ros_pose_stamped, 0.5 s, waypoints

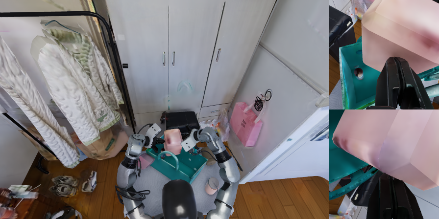R 372 -49 326, 36 55 -75, 58 49 64, 0. L 355 53 330, 31 -76 -58, -85 -49 19, 0. Camera -68 68 1039, 67 -3 -74, -4 -100 1
right_pose: {position: {x: 0.3715, y: -0.0489, z: 0.3259}, orientation: {x: 0.364, y: 0.862, z: 0.346, w: 0.063}}
right_gripper: {position: 0.0000}
left_pose: {position: {x: 0.3545, y: 0.0531, z: 0.3301}, orientation: {x: 0.789, y: -0.406, z: 0.349, w: 0.300}}
left_gripper: {position: 0.0000}

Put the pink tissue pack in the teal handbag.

right_pose: {position: {x: 0.3662, y: -0.0430, z: 0.2641}, orientation: {x: 0.327, y: 0.888, z: 0.320, w: 0.031}}
left_pose: {position: {x: 0.3573, y: 0.0400, z: 0.2668}, orientation: {x: 0.849, y: -0.418, z: 0.232, w: 0.227}}
